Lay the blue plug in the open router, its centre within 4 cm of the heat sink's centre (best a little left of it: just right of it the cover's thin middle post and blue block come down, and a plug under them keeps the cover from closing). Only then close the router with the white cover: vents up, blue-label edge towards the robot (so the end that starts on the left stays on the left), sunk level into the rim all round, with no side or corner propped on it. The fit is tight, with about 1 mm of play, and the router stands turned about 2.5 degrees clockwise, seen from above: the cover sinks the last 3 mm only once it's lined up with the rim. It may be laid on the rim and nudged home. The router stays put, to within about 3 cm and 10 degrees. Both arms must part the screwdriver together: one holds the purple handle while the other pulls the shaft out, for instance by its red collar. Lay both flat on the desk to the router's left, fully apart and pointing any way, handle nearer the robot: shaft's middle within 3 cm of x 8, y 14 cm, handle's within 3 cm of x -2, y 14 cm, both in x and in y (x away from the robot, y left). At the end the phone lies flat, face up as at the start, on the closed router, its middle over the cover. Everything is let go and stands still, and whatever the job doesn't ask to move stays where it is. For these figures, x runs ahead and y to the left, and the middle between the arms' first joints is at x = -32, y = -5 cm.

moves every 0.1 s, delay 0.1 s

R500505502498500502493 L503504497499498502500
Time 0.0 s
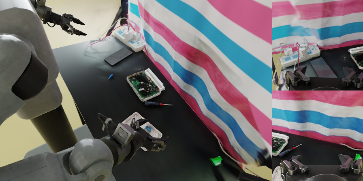C550 R521662342556557560575496434090e399597253 L438661483579558522524503403090e311622412

R499510503495501505493 L505508494497496503500
R499517509491501509481 L512513487494492505490
R499522513489500511484e557506480 L515519484493489508490e485477557
R500521517488499511475e577498477 L520519477492490509485e484463593
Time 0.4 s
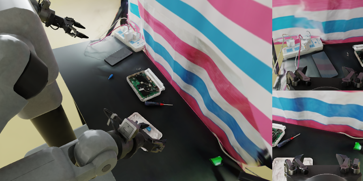C550 R520669341551569552573497431075e409599250 L440665482572564527535500406084e312622417

R497525516486498513482 L516527474491489512490e500470605
R497524518487497512475 L516530472489488513487e522495595
R497528515485497512482 L516531472489487514491e540519577
R497530513485498513470e616466519 L517530473490488514487e551539554
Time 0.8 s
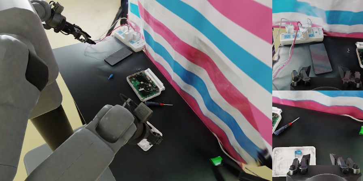C550 R519680346537585537571500430046e446592244 L446674475559575530551494414068e313617447

R501527513486497512478e618452536 L519527475491488512491e557552530
R502530507489497507486 L520522480492490509486
R501534502492497503500 L519519482492490507490
R495530498494497503500 L514514488495493505494e536523510
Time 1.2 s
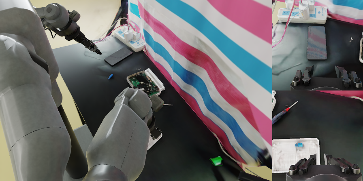C550 R519692350524594524571500429021e485578255 L452684467539587528567494426052e334634459

R496525497496497502500 L514516486494492506491e539518515
R497524498 L513521487493489510492
R497516496 L519523481492488509487
R497506497 L510522498497490511491e572444586
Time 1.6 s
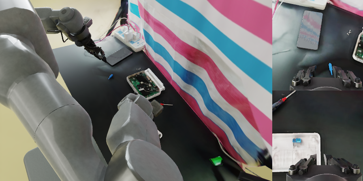C550 R518701349522595521572499431020e498572264 L459691458528594522577492437041e353637471

L507518497497493509494e552466545
L507512501499494506488
L507511495497494505489
L507510494497496504492
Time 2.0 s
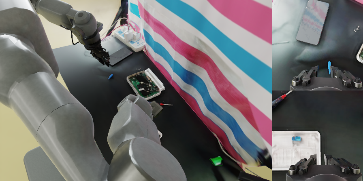C550 R517702349521596521572499431020e498572265 L461697456514597519585498447028e373624492

L506508496498496503500
L504507496498496503500e519493506
L504505498499498502500e516490507
L504504499499499502500
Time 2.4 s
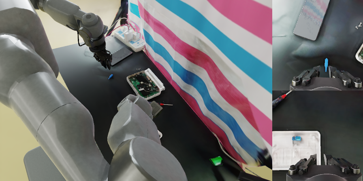C550 R517702349521596520572499431020e499572265 L463700453509598516588500452023e381622494

L503504497499498502500
L503505497499498502500
L503505497498498502500e515488507
L503504498e516483510
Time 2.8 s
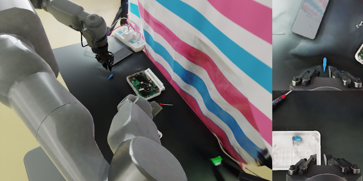C550 R517702349521596520572499431020e499572265 L464702452506599514589501454023e384622494

L503501504
L499501502
hold
hold
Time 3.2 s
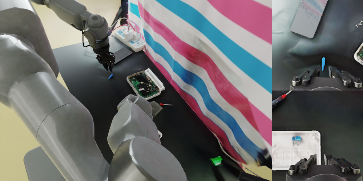C550 R517702349521596520572499431020e499572266 L465703452505599514589502455023e388618496

R502507501 L499507501500502500500
R504513503 L499514502500505500500
R505521505 L498524504501506501500
R505527507 L499530506501505501500e505497501
R503524505 L499525503e508496502
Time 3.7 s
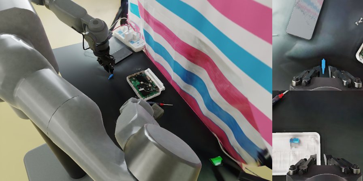C550 R520708351522595521572499431020e504571272 L465709453507599514586501449023e387618496

R501517503 L500517504
R500508502 L501508501
R500503501 L500503500
R500500502501500500480 L500501499499500500478
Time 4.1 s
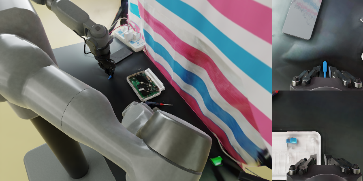C550 R520714351521596520573498431020e510573278 L465715454506599514585502448023e389618496

R500499502501500500480 L500501499499500500478
R501499501500501500489 L500501500500500500488
L500501500500500500494
L500501500500500500494
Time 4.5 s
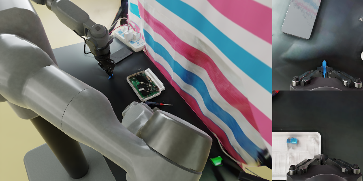C550 R520714352521596520573499431004e510573278 L465715453506599513585502448007e389618496

L500500500500500500494
R500493501 L505490499
R500486501 L509480498
R500472502 L515473496
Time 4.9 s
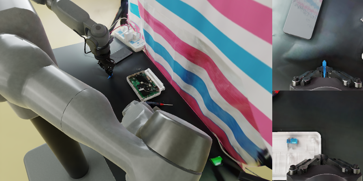C550 R520713351521596520573498431004e509572277 L466713454505599514585503448008e390617497

R500463501 L514473495e516486506
R502471504 L510484496e515484506
R502484504 L505494499
R501492501 L499500498
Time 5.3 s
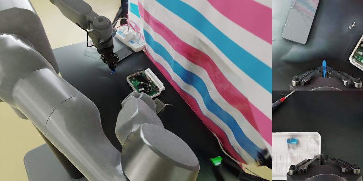C550 R520702352521596520573498431004e503570269 L470705453506599513585502448008e394612499

R500493501
R500493501 Le509488504
R499494501 Le511485505
R499496501
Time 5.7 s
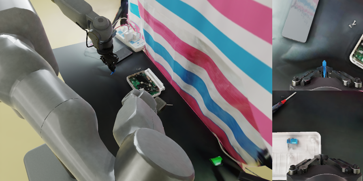C550 R520700352521596520572498431004e501570268 L470705453506599513586502448008e396610499

R499498501
L501500498
L501500498
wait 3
R503498505503498499497 L510499497500503500494
R507495510506496498497 L520499495500505500494
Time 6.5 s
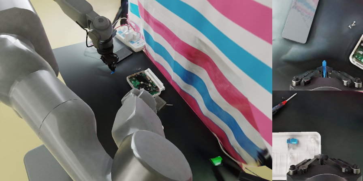C550 R520699352521595521573499431003e499570266 L470705452506599513585502447008e398608500

R511493513509495497497 L530499495501506500494
R515492515510495497497 L535500495501507500494e534494494
R515492515510496497497 L537499495500508500494e536492493
R512494509506498498497 L523499501501505500494
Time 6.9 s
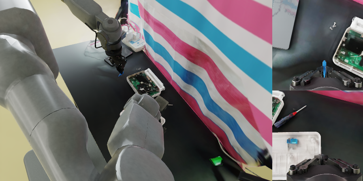C550 R524696359522591535578505438003e495572262 L482705448508599512579501438008e408608497

R511495509506497498497 L523500500501504500494
R513492515509495496497 L529501495500507501494
R516491516510495496497 L537499494500508500494
R510495509506497498497 L525499500501504499494e521492493
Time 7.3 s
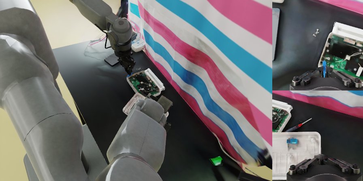C550 R528693365523585547582509444003e492574259 L493705446508599511572502430008e418607494

R512494510507496497497 L525501499501504499494e521492492
R513490518511494496497 L530503497501507500494
R513492514509495496497 L531502495500506500494
R510490517511493496497 L521509500500503500494
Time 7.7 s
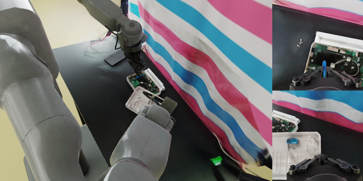C550 R533689372523577559587512451003e491574259 L505705443510599511565502424008e427606490

R508485524514491495497 L514517501
R508485523514491495497 L505518502
R506485523514490495497 L501514501
R507486523514490495497 L500507502
